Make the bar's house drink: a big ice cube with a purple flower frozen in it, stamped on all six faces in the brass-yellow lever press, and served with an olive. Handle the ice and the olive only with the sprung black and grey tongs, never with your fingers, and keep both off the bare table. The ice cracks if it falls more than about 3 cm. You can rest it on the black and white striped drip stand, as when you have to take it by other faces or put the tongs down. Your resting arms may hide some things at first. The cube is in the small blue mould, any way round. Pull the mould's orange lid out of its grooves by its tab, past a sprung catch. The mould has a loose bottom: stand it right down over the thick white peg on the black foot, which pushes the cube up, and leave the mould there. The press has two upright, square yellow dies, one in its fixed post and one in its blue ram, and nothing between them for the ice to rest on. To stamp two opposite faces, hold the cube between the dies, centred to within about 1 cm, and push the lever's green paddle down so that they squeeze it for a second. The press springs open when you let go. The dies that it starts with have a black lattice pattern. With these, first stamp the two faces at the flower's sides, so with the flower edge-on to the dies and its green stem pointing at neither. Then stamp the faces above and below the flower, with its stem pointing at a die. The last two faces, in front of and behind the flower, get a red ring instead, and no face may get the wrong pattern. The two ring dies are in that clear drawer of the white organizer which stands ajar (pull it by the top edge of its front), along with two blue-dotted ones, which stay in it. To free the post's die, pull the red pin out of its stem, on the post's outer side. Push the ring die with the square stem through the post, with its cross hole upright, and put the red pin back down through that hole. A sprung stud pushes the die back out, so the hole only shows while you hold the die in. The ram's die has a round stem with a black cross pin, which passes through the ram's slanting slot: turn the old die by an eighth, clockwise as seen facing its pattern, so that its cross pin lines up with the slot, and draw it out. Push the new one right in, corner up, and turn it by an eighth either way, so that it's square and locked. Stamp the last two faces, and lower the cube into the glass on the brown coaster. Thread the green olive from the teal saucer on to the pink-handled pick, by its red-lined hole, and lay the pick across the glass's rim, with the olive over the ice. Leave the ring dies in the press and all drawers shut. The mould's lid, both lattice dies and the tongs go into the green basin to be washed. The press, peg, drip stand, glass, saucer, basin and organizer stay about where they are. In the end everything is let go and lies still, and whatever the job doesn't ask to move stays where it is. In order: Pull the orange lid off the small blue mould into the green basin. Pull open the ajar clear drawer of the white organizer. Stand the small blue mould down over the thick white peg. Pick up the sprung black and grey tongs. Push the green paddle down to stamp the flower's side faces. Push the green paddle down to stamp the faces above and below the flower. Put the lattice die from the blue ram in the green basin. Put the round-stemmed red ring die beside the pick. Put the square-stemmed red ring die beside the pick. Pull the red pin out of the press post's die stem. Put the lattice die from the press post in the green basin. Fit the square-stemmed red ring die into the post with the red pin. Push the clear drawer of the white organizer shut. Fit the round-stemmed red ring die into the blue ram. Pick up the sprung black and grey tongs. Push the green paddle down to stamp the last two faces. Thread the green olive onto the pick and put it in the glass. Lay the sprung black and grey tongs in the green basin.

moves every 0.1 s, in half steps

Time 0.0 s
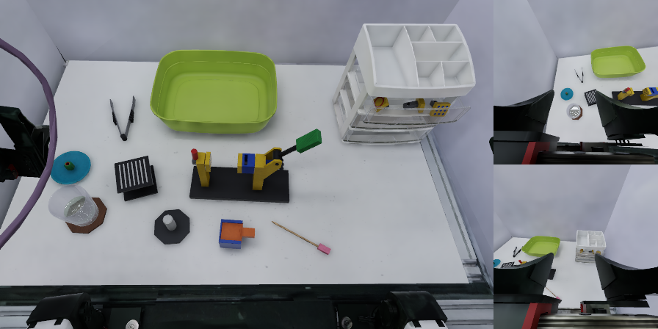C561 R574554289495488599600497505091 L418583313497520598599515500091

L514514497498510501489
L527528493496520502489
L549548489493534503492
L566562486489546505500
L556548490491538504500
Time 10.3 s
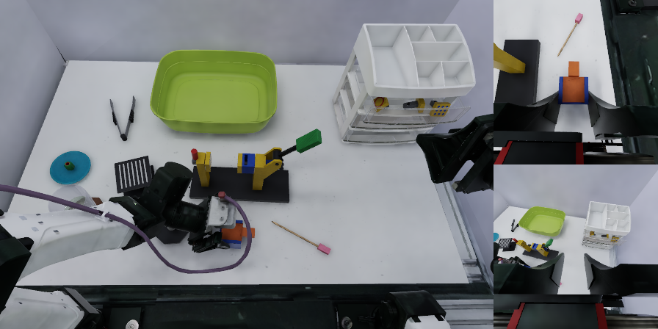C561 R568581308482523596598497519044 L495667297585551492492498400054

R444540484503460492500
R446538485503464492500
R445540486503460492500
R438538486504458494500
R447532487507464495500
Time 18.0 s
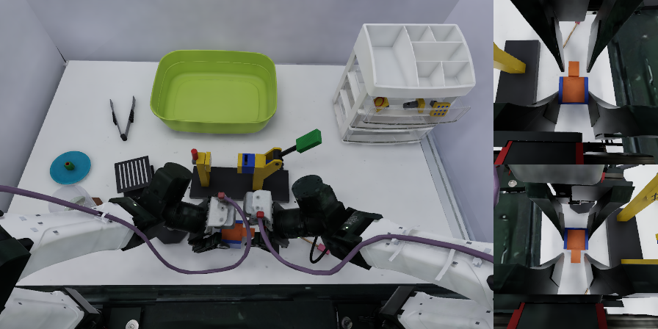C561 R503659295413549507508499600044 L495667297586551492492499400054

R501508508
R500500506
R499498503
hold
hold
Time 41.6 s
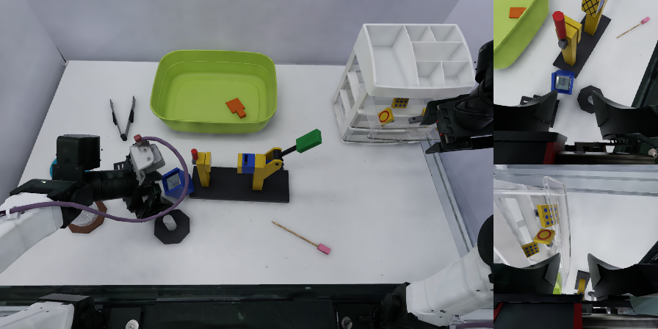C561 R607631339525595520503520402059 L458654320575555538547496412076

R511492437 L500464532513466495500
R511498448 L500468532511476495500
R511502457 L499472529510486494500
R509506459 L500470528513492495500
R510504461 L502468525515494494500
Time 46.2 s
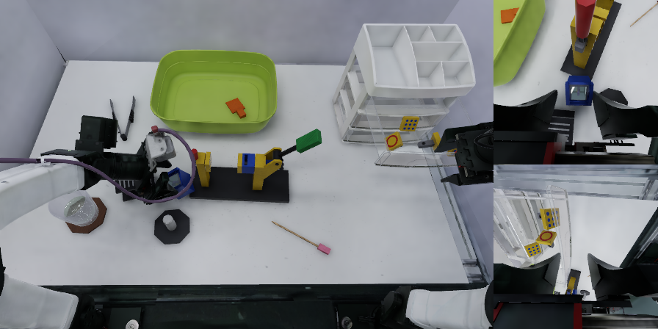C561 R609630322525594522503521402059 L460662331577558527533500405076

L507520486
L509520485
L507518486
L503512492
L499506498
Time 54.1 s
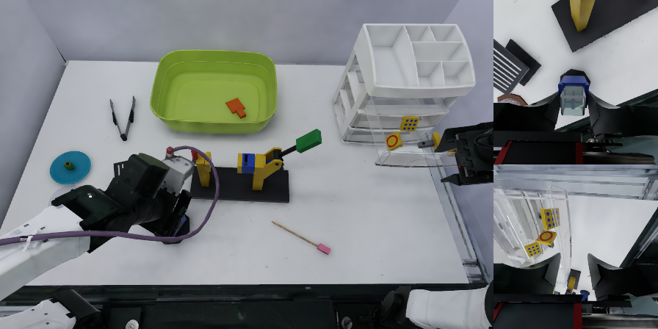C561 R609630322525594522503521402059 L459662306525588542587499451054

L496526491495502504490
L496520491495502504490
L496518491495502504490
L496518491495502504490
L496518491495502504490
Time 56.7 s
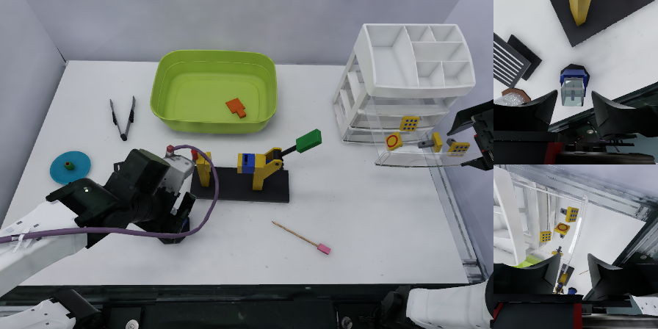C561 R609616325527591530528522407059 L458657304522590538587499450076

R490490517495440489500 L499424509503518497500
R489488522500438489500 L497446503502532499500
R488488524500438489500 L496460502501542497500
R490488528502438488500 L500462504505548496500
R491484532504438488500 L506460509506548493500
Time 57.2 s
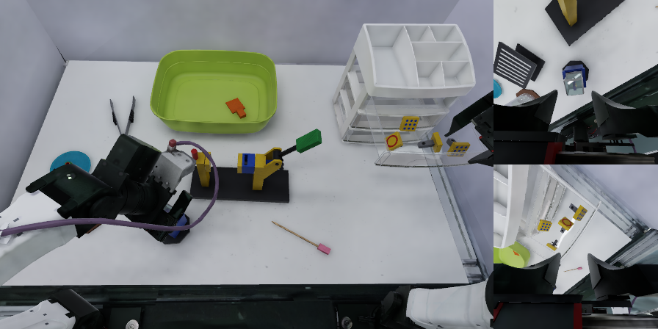C561 R608614326523590536557517420059 L457651303527591532577500436076

R489486532504438488500 L509462511508544493500
R489490532504436488500 L512466513507532491500
R490490534504436488500 L510470513507520491500
R492492533504438488500 L510474513505512491500
R496492534506438487500 L508474514506506493500
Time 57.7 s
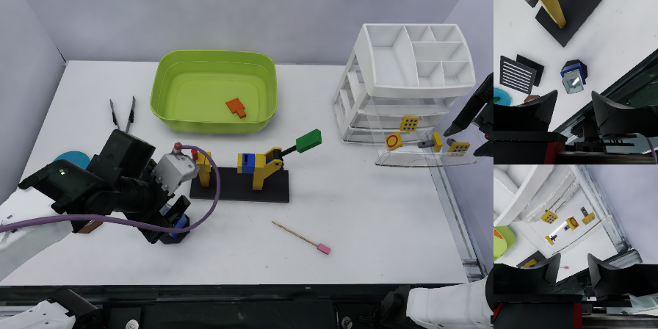C561 R608613328518589542581511442059 L457650303532591527566499425076

R496496532506438489500 L509474516508504493500
R494496533506438489500 L509474516508502493500
R494500533506438489500 L508478514506502493500
R493504535506438489500 L506484510504500494500
R494510533506442489500 L504490505
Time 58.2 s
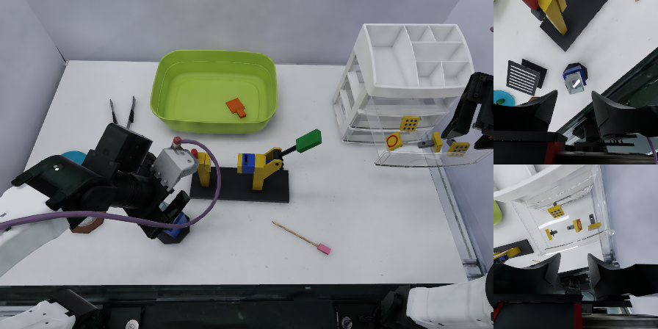C561 R607613330510588547596505471059 L458647304535589529565499424076

R494516533507448491500 L503496501
R495520530506454493500
R493524525506464498500
R492528523504468498500
R491530521502470499500
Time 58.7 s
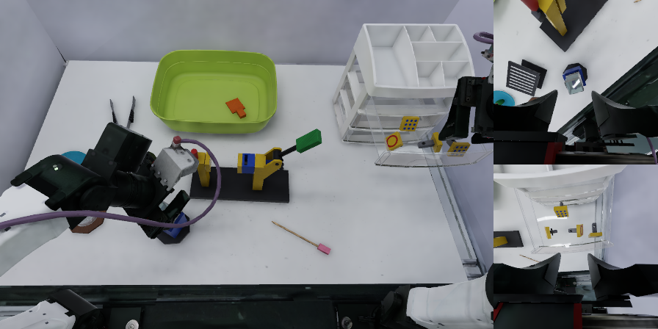C561 R606615332505587550600499492059 L458647304535589529565499424076

R491526521502470499500
R492520518503478501500
R492518516503484503500
R491516515502488506500
R491514515502490506500
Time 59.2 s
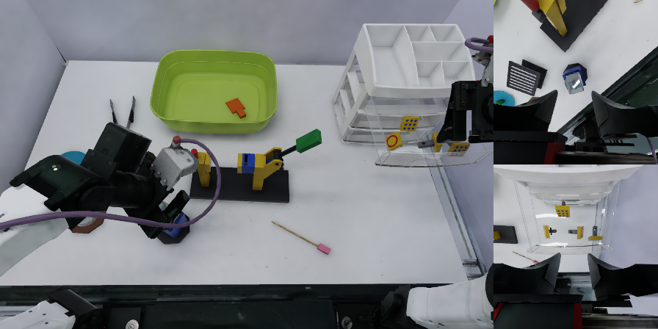C561 R606616333503587550600497500059 L458647304535589529565499424076

R491510515502492506500
R491510515502492506500
R492512512500494506500
R495512509500496504500
R497510503
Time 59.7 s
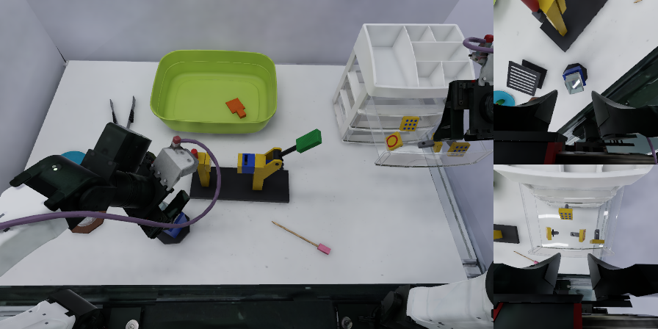C561 R605617334499586551600499503059 L458647304535589529565499424076

R498506501
hold
hold
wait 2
L492490516504494498505
L482480531508490499505
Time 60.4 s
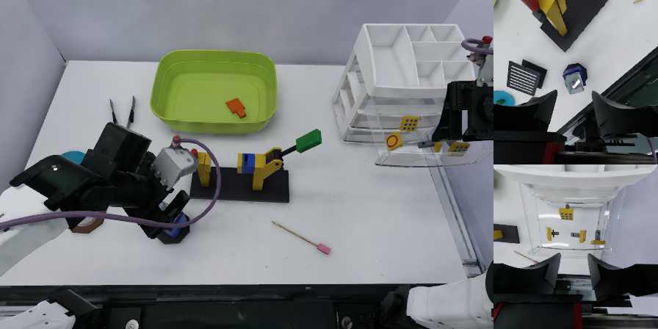C561 R605618335499586551600500503059 L458646305535589530566499425078

L471468555514482497500
L462462571519476494500
L460464572519476494500
L459474579520476496500
L458480584522474495500
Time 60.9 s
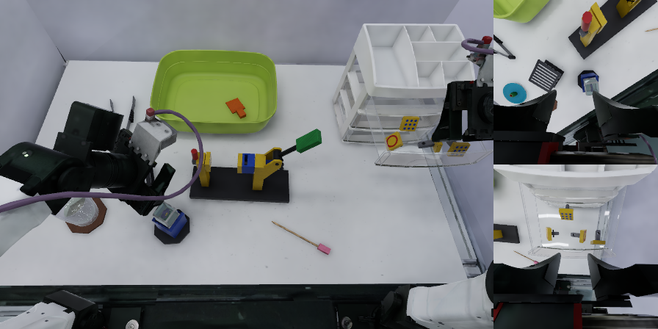C561 R605618335499586551600500503059 L451639316533584544577503436080

L463486580520476496500
L461492585520474496500
L460492592522472495500
L460494587522474495500
L456494593524472497500
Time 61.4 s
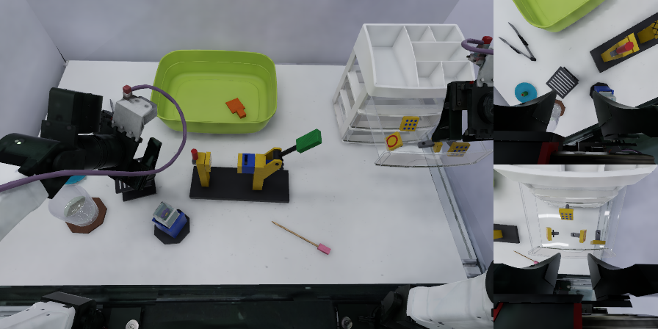C561 R605618335499586551600500503059 L444638329528578556586506449080

L455494596526470496500
L458496588524472497500
L453502592524470495500
L451504593526468494500
L453506586524470495500
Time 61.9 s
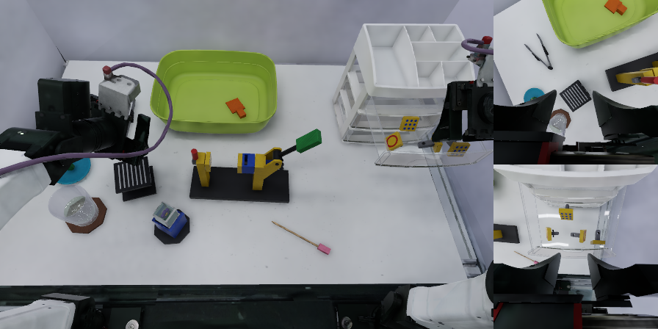C561 R605618335499586551600500503059 L437638343521569569593508464080

L452510589524468495500
L450514589526466494500
L451516582522468495500
L446520585524466495500
L444522585524466497500
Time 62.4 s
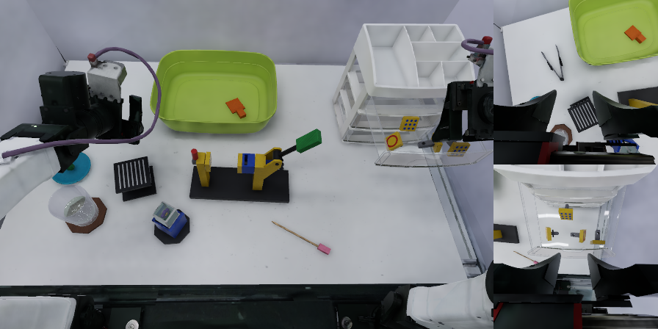C561 R605618335499586551600500503059 L430640357511560579598507481080

L448518579524468497500
L445522583524466497500
L444520585526466496500
L444516581526466496500
L441520584528466495500
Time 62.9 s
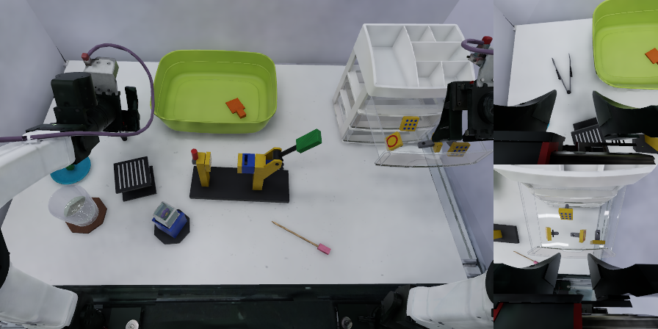C561 R605618335499586551600500503059 L423647370500553585600505497080

L443516588531466496500
L444516590533466495500
L447522577529470497500
L453520560525474498500
L459514549523478499500
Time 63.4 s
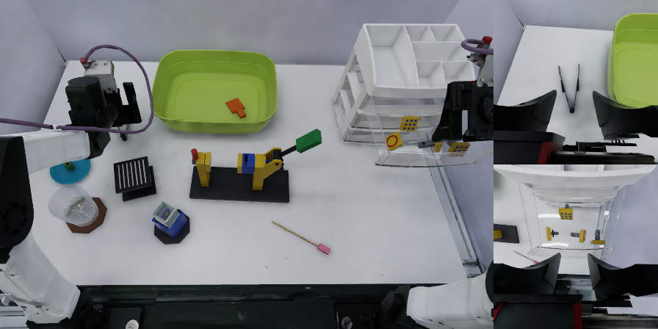C561 R605618335499586551600500503059 L417656381489544589599502512080

L465508540522480500500
L469504536519484499500
L472500526515486500500
L475500519513488501500
L476504514512490502500
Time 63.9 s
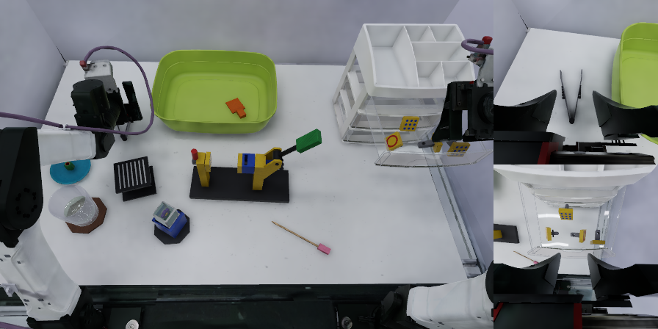C561 R605618335499586551600500503059 L416658385485539591599500516080

L479510511509490501500
L480520508505492502500
L478524505503492501500
L478520505503492503500
L480514504505492502500
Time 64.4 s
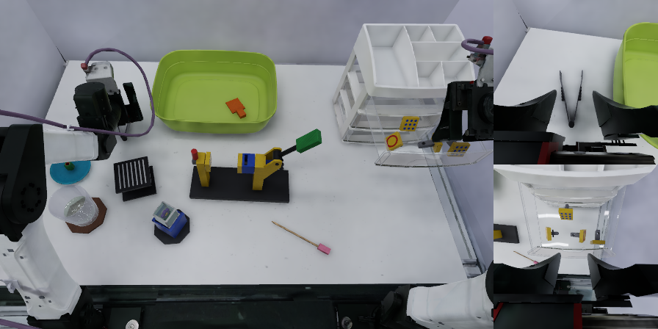C561 R605618335499586551600500503059 L415660386485538591599499517080

L480510504505492502500
L481508501505492502500
L480508499503492501500
L480512499501492502500
L482512499501492502500
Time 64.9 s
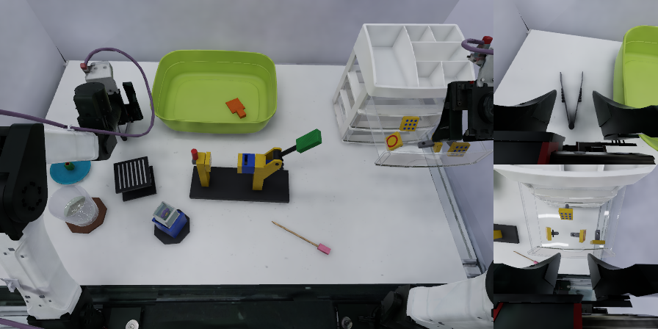C561 R605618335499586551600499503059 L415660387484536592598499518080

L484512498501494502500
L488508498
L495504498
L498502496
L500506496
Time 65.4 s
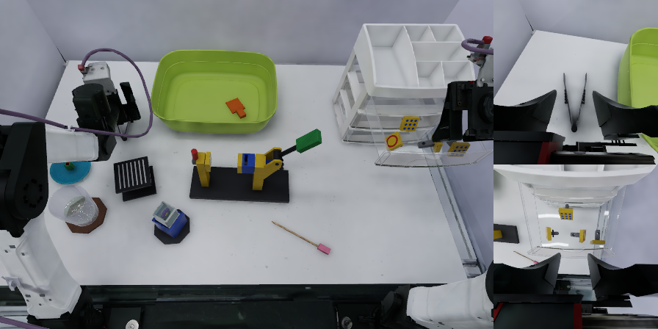C561 R605618335499586551600499503059 L413660387481535592598500521080

L502508495
L502508495
L502506495
L501504497
hold
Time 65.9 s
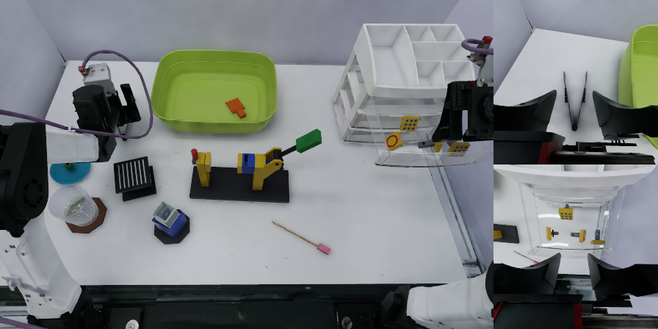C561 R605618335499586551600499503059 L413661387481536591598500521080

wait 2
L502508504
L503514507
L502524510
L503526512
L503520514
L503512514506502500500
